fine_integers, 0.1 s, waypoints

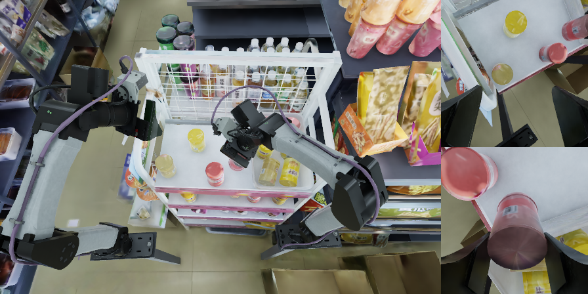R 258 -98 136, 20 40 -90, 88 -48 -1, 61. L 280 174 316, 49 -49 -72, -54 -82 19, 86. Camera -101 -22 896, 46 -1 -89, -5 -100 -1
25761,-9780,13597,-24425,-14489,-5632,6100,28036,17405,31592,25280,-6477,9105,8596

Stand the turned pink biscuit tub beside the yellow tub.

26197,-10727,19974,-22285,-13778,-7334,5028,26997,14696,32588,22898,-5455,9042,8662
